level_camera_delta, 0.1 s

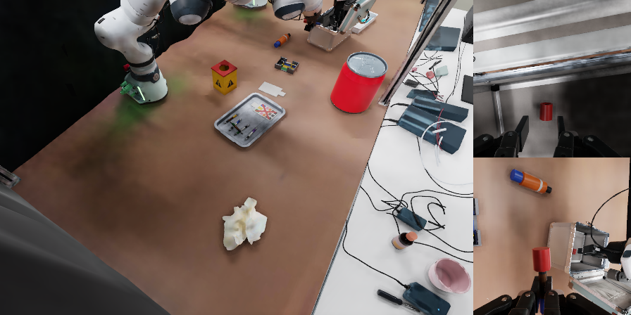R 357 624 1171, 35 72 60, 36 -70 62, 9. L 584 801 1455, 17 99 -5, -78 10 -61, 36. Camera 868, 0 83 56, 100 0 0

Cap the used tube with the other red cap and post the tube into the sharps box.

R500500500500500500491 L501512500500500500492
